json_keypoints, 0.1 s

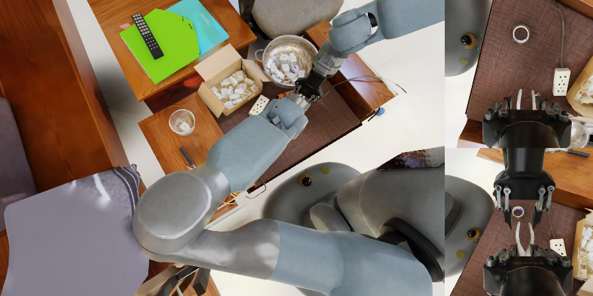R 379 -7 170, -15 38 -91, 93 37 0, 24. L 360 36 156, 14 -38 -91, 93 37 -1, 47. Camera 214 375 959, 21 -12 -97, -51 -86 0
{"right": {"points": [397.6, -52.2, 280.0, 358.8, -14.9, 170.5, 399.8, 1.4, 170.4]}, "left": {"points": [342.7, 81.3, 266.0, 391.0, 48.0, 156.1, 328.6, 23.3, 156.6]}}

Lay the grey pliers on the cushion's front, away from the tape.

{"right": {"points": [396.3, -53.8, 278.8, 368.4, -12.0, 169.4, 387.0, -4.7, 169.2]}, "left": {"points": [343.4, 81.8, 267.8, 392.6, 49.3, 157.8, 329.1, 23.9, 158.2]}}
